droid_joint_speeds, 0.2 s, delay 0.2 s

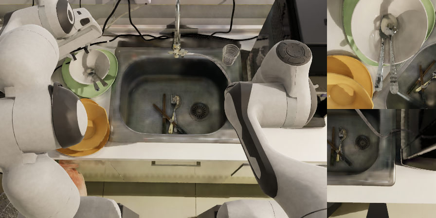R joints -1 -43 1 -156 -1 116 44, 328 -252 551, 5 -2 -100, 2 -100 3, 78. L joints 1 13 9 -112 -9 110 24, 546 318 459, -22 -16 -96, 57 -82 1, 39. Camera -27 3 1343, 38 2 -92, 2 -100 -1

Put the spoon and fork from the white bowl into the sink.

[0.00, 0.00, 0.00, 0.00, 0.00, 0.00, 0.00, 0.00, 0.00, 0.33, -0.01, 0.00, -0.05, 0.33, 0.09, 0.48]
